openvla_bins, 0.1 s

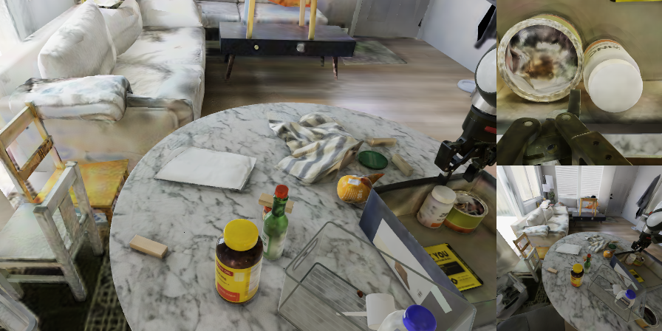R 445 29 699, -6 79 61, -97 9 -22, 64. Camera 569, 6 -78 -62

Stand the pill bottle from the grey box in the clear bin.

128 130 130 128 128 128 183
